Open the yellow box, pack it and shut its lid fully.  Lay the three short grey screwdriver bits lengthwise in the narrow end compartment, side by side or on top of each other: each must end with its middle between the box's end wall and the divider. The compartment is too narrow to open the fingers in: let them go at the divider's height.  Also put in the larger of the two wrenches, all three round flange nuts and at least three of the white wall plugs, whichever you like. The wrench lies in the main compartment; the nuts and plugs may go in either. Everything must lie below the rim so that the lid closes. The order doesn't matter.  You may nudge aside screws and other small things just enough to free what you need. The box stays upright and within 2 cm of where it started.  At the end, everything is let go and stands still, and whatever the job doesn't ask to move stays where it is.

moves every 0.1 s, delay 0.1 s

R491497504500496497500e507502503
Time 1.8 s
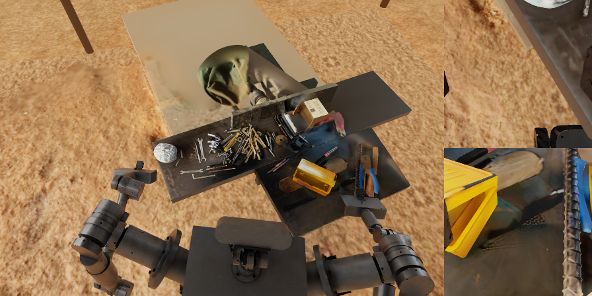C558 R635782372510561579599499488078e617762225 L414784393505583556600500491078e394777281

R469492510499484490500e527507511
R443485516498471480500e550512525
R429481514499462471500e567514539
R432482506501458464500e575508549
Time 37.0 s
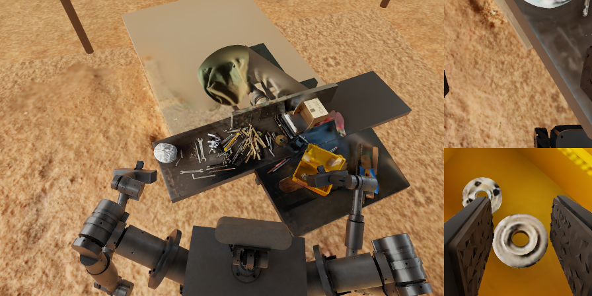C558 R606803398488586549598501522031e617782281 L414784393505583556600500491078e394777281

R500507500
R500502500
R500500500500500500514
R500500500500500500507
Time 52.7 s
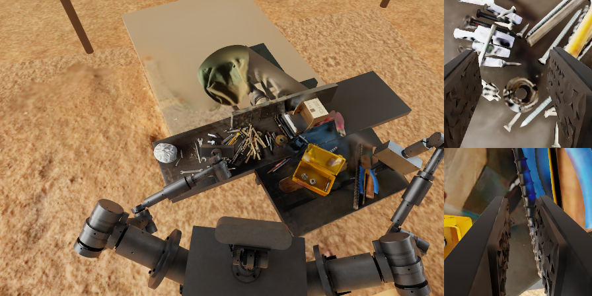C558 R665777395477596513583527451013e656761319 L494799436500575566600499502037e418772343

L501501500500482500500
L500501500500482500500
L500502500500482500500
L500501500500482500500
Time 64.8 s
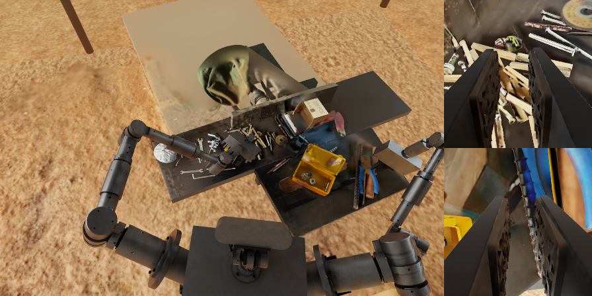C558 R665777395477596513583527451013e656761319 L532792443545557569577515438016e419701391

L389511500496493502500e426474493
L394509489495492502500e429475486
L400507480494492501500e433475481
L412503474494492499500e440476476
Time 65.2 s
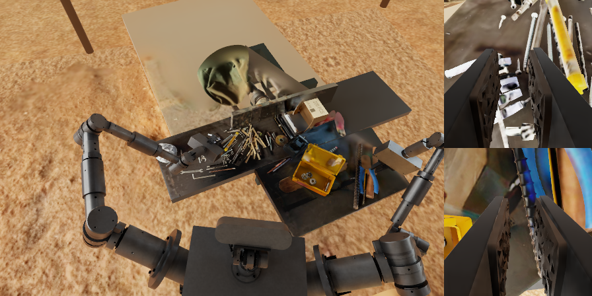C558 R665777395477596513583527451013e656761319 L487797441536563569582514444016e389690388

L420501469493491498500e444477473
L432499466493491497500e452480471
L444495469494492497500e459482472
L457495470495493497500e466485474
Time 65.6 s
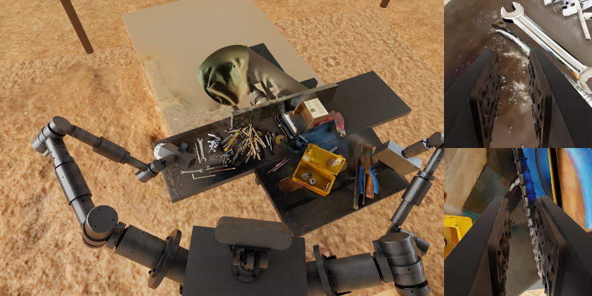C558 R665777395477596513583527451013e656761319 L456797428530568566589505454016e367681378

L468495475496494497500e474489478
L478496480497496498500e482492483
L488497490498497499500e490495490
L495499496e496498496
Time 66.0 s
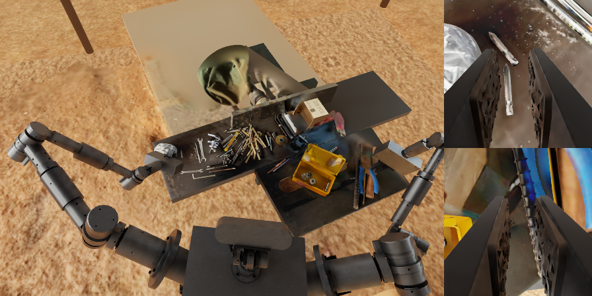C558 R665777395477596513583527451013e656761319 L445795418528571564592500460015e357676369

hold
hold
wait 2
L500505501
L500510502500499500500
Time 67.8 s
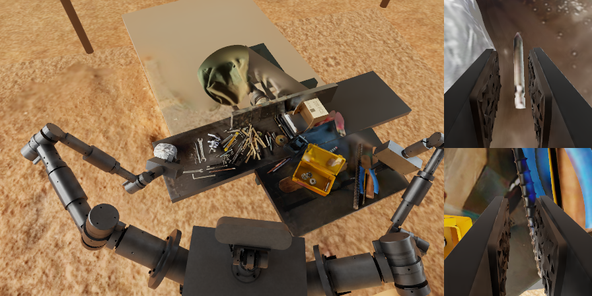C558 R665777395477596513583527451013e656761319 L442808420524572565594499466015e362685375

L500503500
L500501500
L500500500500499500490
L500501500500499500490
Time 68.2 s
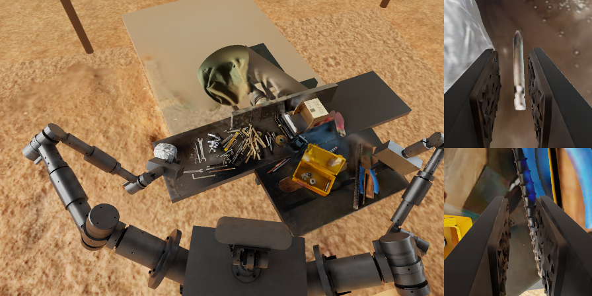C558 R665777395477596513583527451013e656761319 L443809420524571566594500466011e362686375

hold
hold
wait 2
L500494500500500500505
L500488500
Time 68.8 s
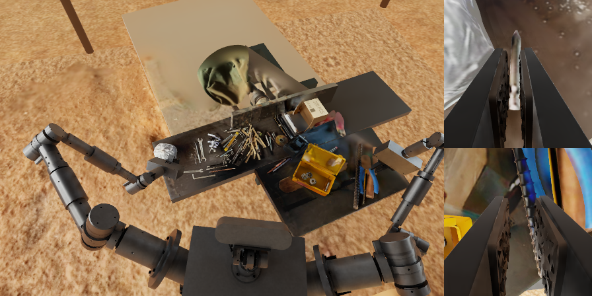C558 R665777395477596513583527451013e656761319 L443809420524571566594499467005e362686375

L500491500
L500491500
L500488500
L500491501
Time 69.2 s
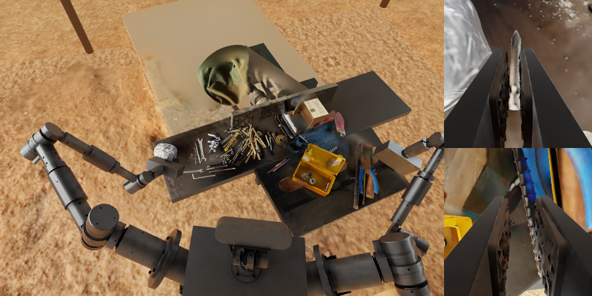C558 R665777395477596513583527451013e656761319 L443806419524572565594499466005e361684374

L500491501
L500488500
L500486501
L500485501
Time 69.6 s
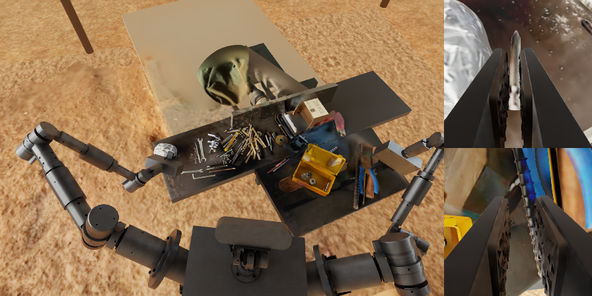C558 R665777395477596513583527451013e656761319 L443801420524572566594499466005e360680373

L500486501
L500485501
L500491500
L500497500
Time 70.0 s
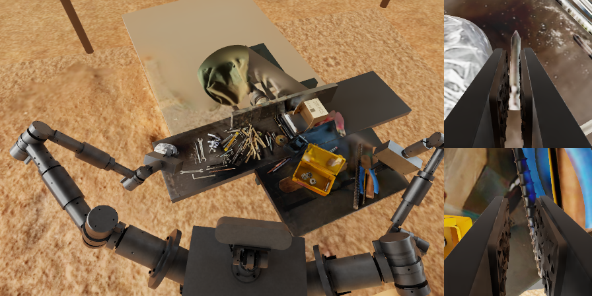C558 R665777395477596513583527451013e656761319 L443795420524572566594499466005e358677371

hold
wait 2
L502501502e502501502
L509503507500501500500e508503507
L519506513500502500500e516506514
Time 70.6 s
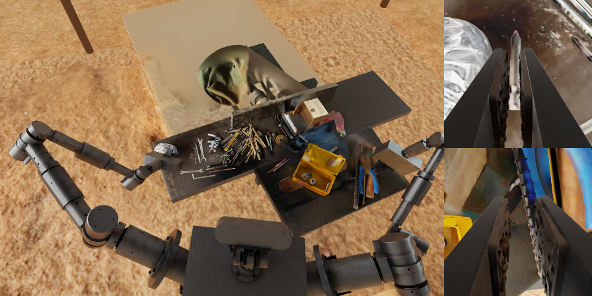C558 R665777395477596513583527451013e656761319 L443795420524572566594499467005e359677371

L531507519501503499500e526509521
L543508523501503499500e535511525
L556508527501504498500e545513529
L569506527501504497500e553514529
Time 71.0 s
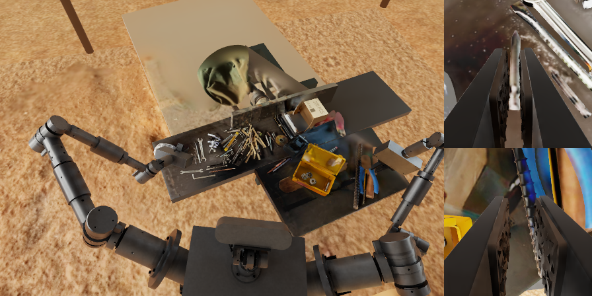C558 R665777395477596513583527451013e656761319 L457798429527571566593499463005e371680379

L581504525501504496500e561515528
L595501519501505495500e569516524
L605498512500505493500e576516519
L611495501499504492500e579515512
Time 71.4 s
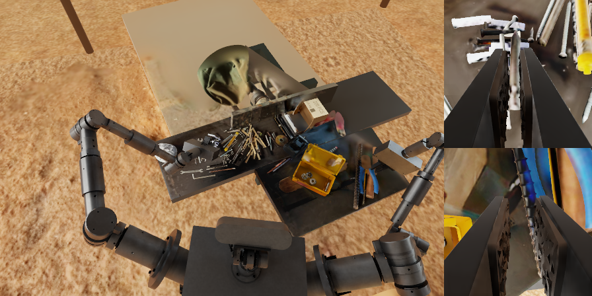C558 R665777395477596513583527451013e656761319 L492800440535568565591494458005e396687390

L616493490499504492500e582515504
L623490477497504491500e584515496
L622488465496504490500e582514487
L618488453495504490500e579514480
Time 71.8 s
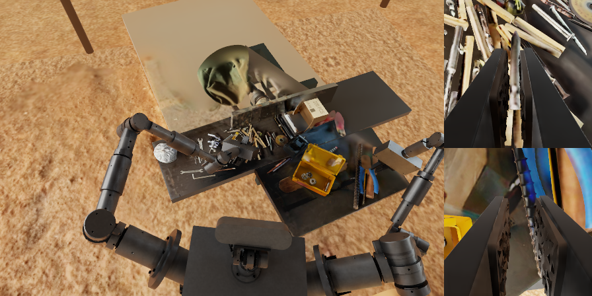C558 R665777395477596513583527451012e656761319 L541796435546564561587481454005e430693390

L610489443494504490500e574513473
L601489436493504490500e567513468
L589491432492504492500e560512465
L577493431492503493500e553512464
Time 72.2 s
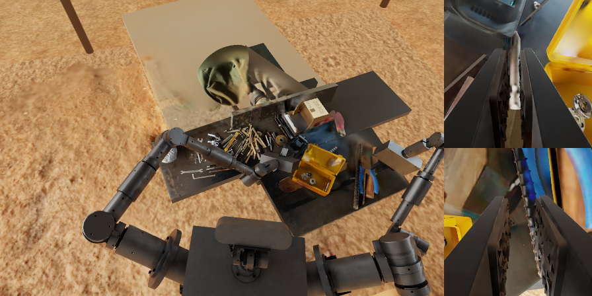C558 R665777395477596513583527451012e656761319 L585791412558562553581465453005e460699380

L564495434492503494500e544511465
L552497440493502495500e535510468
L539500449494502496500e527508472
L527500462495502497500e519505479
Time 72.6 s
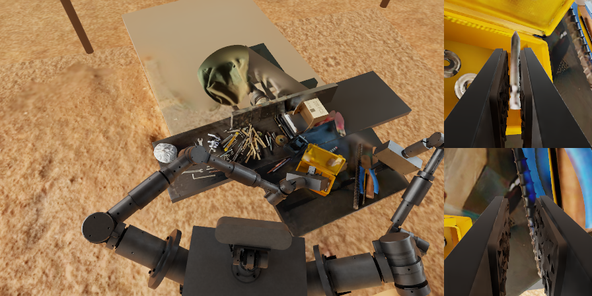C558 R665777395477596513583527451012e656761319 L610789386565562544576453455005e477703366

L515500478497501499500e510503488
L505500492e504502495
L501500498
hold
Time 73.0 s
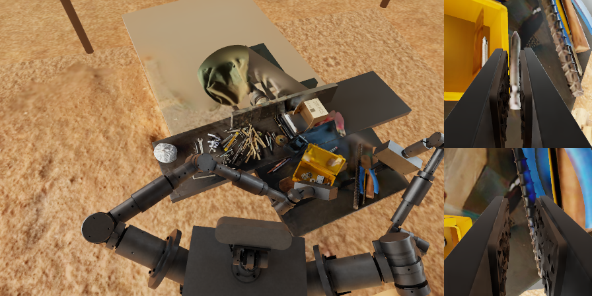C558 R665777395477596513583527451012e656761319 L616789377567563540574450455005e482704361

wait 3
L502504503
L504509507
L504510508
L504512507
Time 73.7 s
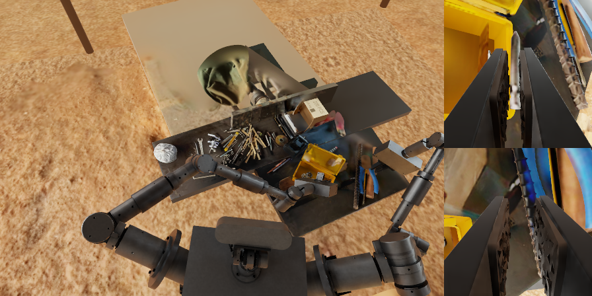C558 R665777395477596513583527451012e656761319 L617790382567562541574449456005e482706360

L504512507
L504511507
L505511507
L505511507
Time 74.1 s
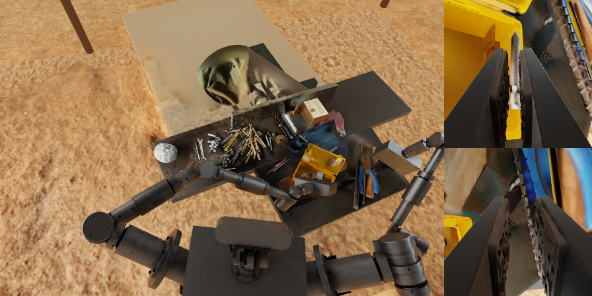C558 R665777395477596513583527451012e656761319 L619794385567562541574449456005e483710357

L502507503
L500503500
L500501500500500500514
L500500500500500500507
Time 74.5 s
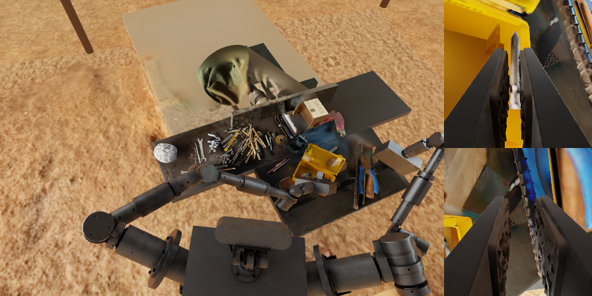C558 R665777395477596513583527451012e656761319 L620797386567562541574449456009e484712355

hold
hold
hold
hold
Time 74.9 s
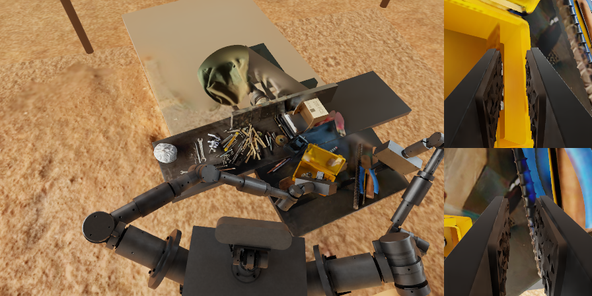C558 R665777395477596513583527451012e656761319 L620797386567562541574449456012e484712355

hold
L499495499
L498490497
L497488496
L497488495
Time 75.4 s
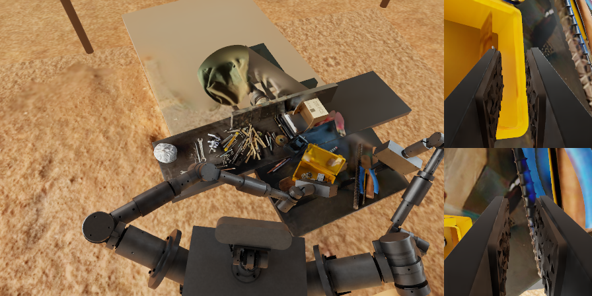C558 R665777395477596513583527451012e656761319 L619796383567563540574450455012e484710356

L496488494
L496488493
L496488494
L496488494
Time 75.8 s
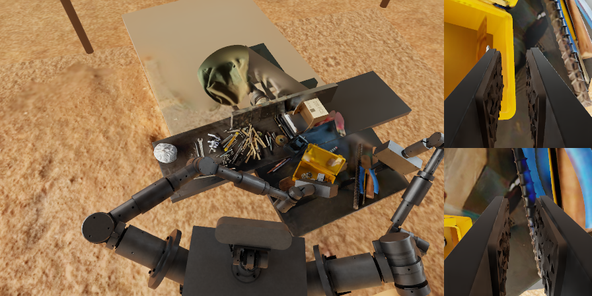C558 R665777395477596513583527451012e656761319 L618791380567563540574450455012e483706359

L496489493
L497489494
L497488493
L496488493
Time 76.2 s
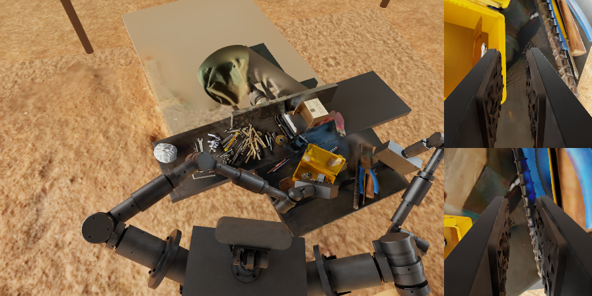C558 R665777395477596513583527451012e656761319 L616786377567563540574450455012e481702361

L496489494
L496489494
L498493497e500490501
L500498499e502494499
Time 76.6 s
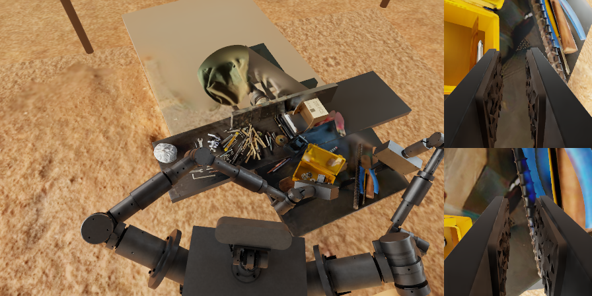C558 R665777395477596513583527451012e656761319 L614782375567563540574450455012e480699363

hold
hold
hold
L494501506500499500500e497499503
L478505522501495502500e489497512
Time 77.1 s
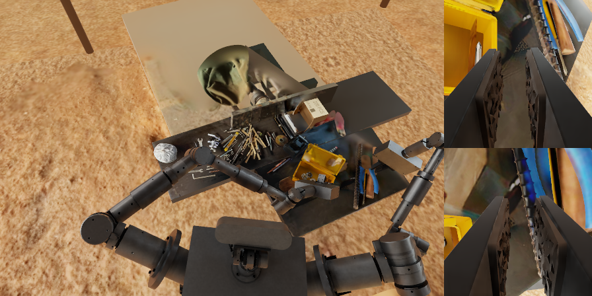C558 R665777395477596513583527451012e656761319 L614781375567563540574450456012e480697364

L455510541502491505500e479494521
L432514557503488508500e467491530
L408517568503484510500e456489536
L387519570503482511500e446488538
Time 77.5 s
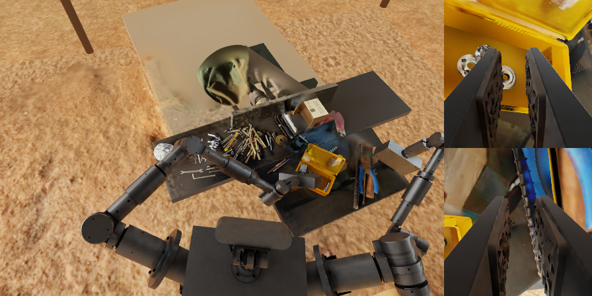C558 R665777395477596513583527451012e656761319 L592786393555566551584458465012e469694373

L370519566503481513500e437488536
L358517556503480514500e431488532
L354512545502479513500e428488526
L356509527501480513500e429490518
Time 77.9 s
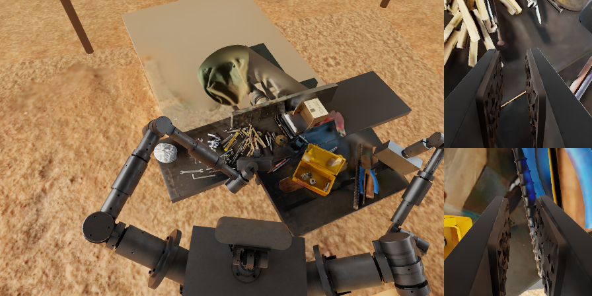C558 R665777395477596513583527451012e656761319 L537794419524572565597476490012e444689387

L361504514501482513500e430490512
L378501501501485512500e438492506
L399498495500487510500e448493501
L427497492500490507500e461494499
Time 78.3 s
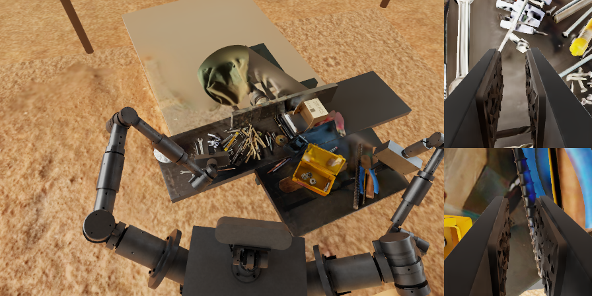C558 R665777395477596513583527451012e656761319 L482796424494572569599495514012e417685392

L457497494500494504500e476497499
L484499497e489498499
L497499501
hold
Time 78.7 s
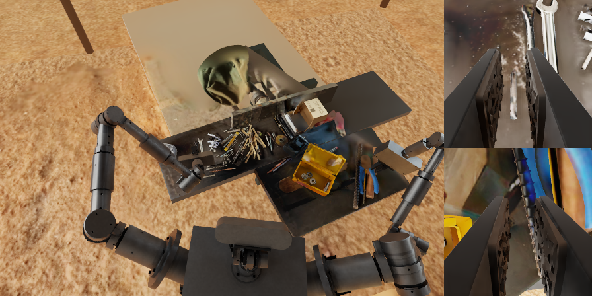C558 R665777395477596513583527451012e656761319 L466794423484571569597500522012e408684392

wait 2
L499506500500501500506
L499511500500501500506
L499513499
L498513499
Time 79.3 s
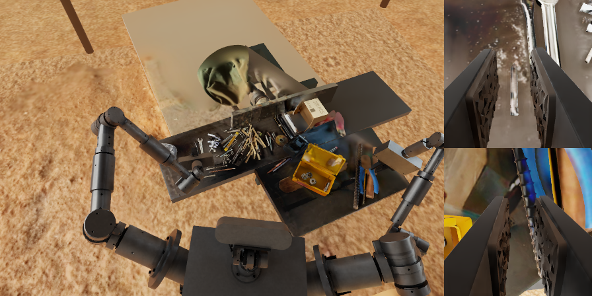C558 R665777395477596513583527451012e656761319 L466797423485571569598500521018e408685392

L498513499500501500500
L498513499
L499514499
L499513499500501500500e496514500
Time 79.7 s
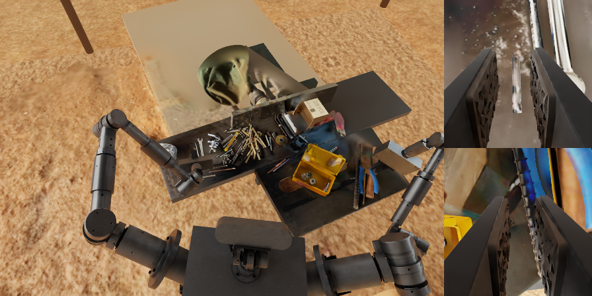C558 R665777395477596513583527451012e656761319 L465802422486571569598500520018e408689392

L499511499e494513500
L498510499
L499507500
L500507500
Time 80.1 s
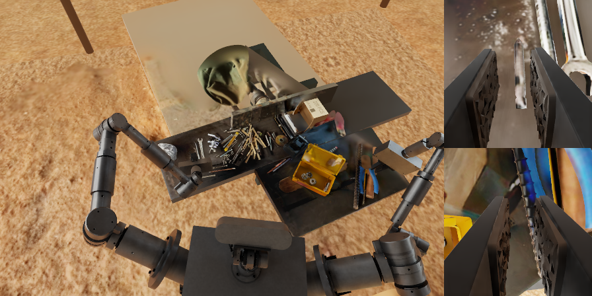C558 R665777395477596513583527451012e656761319 L465807422487571569598500519018e408693392

L500507500
L500506500
L500503500
Le495505499
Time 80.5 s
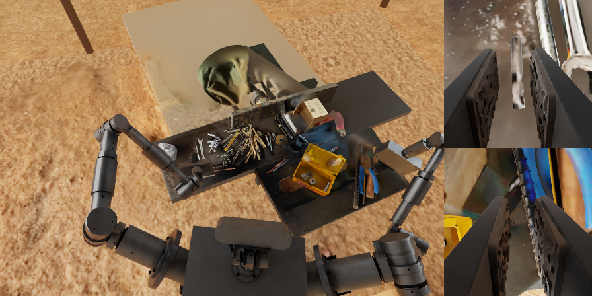C558 R665777395477596513583527451012e656761319 L465809422487571569598500519018e408695392

L500500500500500500487e495504499
L499501499500500500487
hold
hold
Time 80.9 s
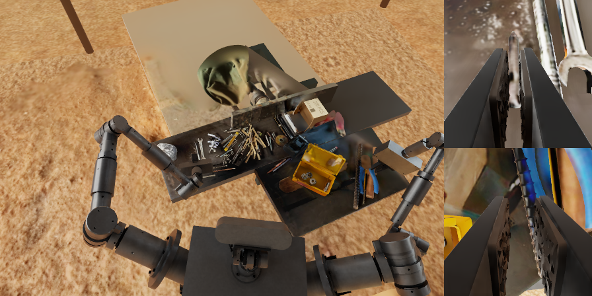C558 R665777395477596513583527451012e656761319 L465809422487571569598499519005e407696392

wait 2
L500495500500500500506
L500489500
L500486500
L501485501
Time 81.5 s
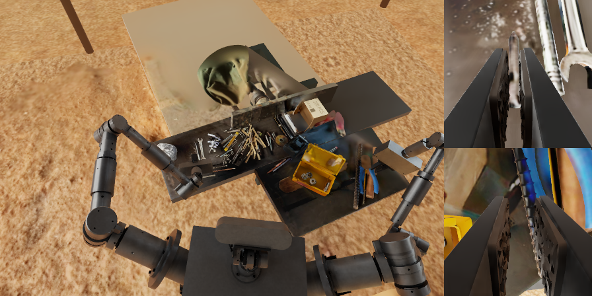C558 R665777395477596513583527451012e656761319 L465808421487572568598500519005e407695392

L501486501
L500486501
L500486500
L500486500
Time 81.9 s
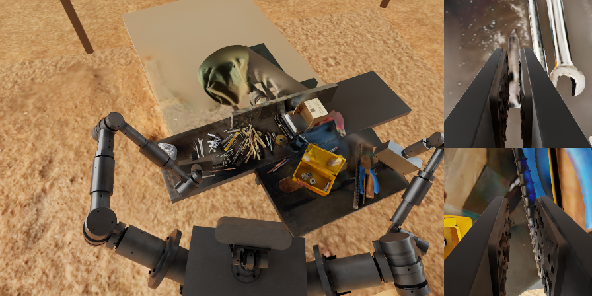C558 R665777395477596513583527451012e656761319 L466802422487572568598500519005e405691392

L500486501
L500486501
L500486501
L500486500
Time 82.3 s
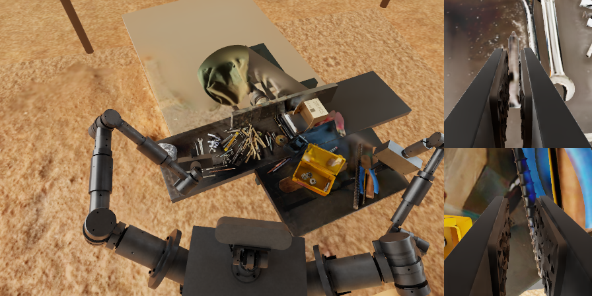C558 R665777395477596513583527451012e656761319 L465796422487572568598500519005e404687392

L500486500
L500486501
L500491501
L501497501
